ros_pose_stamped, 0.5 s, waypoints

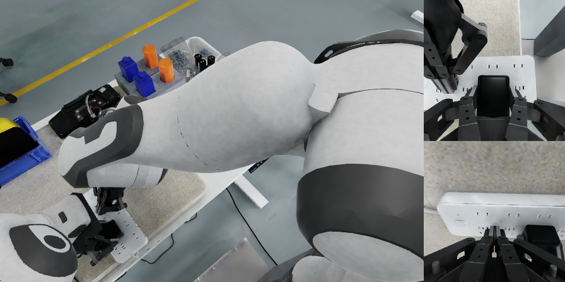R 467 101 99, -6 58 -81, -99 -10 0, 1. L 400 119 101, 2 -38 -93, -100 -5 0, 41. Camera 143 0 781, 40 -30 -86, -59 -80 1
right_pose: {position: {x: 0.4668, y: 0.1014, z: 0.0986}, orientation: {x: -0.707, y: 0.637, z: 0.228, w: 0.206}}
right_gripper: {position: 0.0012}
left_pose: {position: {x: 0.3998, y: 0.1185, z: 0.1013}, orientation: {x: 0.711, y: -0.676, z: 0.140, w: 0.134}}
left_gripper: {position: 0.0412}

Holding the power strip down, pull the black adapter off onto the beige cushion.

right_pose: {position: {x: 0.4611, y: 0.0995, z: 0.0869}, orientation: {x: -0.710, y: 0.638, z: 0.225, w: 0.198}}
right_gripper: {position: 0.0003}
left_pose: {position: {x: 0.4008, y: 0.1176, z: 0.1200}, orientation: {x: 0.711, y: -0.676, z: 0.140, w: 0.134}}
left_gripper: {position: 0.0012}
